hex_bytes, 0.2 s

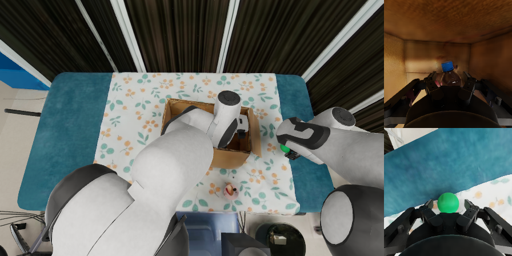R 453 815 231, 0 100 0, -36 0 -93, 85. L 140 808 253, 7 99 -12, -5 -12 -99, 71. Camera 850, 0 93 37, 100 -1 0

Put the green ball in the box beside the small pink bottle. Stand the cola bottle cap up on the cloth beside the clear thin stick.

7F67FD8427F27F37EB7997C68108407B8795764284
